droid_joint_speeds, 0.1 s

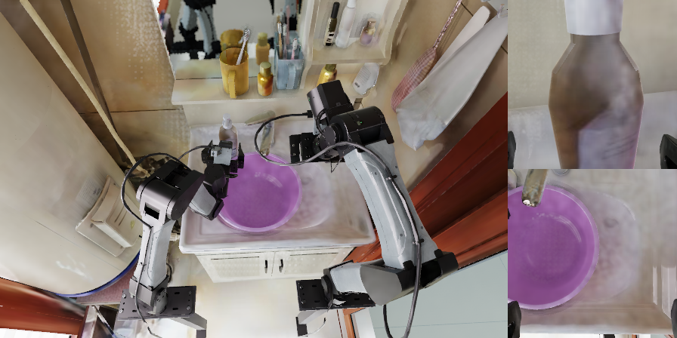R joints 16 77 99 -84 6 13, 273 -192 314, 47 1 -88, 2 -100 -1, 98. L joints -30 127 47 82 -23 6, 473 54 109, 99 -12 2, -11 -99 -9, 94. Camera -134 -32 870, 55 -1 -83, -5 -100 -2

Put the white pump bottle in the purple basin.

[0.00, 0.00, 0.00, 0.00, 0.00, 0.00, 0.00, 0.05, 0.13, 0.23, -0.04, 0.05, -0.04, 0.06]
